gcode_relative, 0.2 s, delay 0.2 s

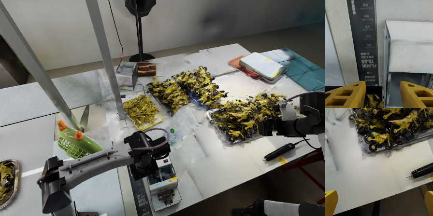R 273 -441 308, 48 1 -88, 0 -100 -1, 94. L 148 93 159, -2 0 -100, 32 -95 -1, 36. Camera -78 44 852, 65 -4 -76, -2 -100 3

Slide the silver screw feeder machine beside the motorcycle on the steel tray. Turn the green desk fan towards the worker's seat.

T2 G91 G1 X-0.2 Y0.2 Z-1.8 A0.2 B0.1 C0.0 S36.1
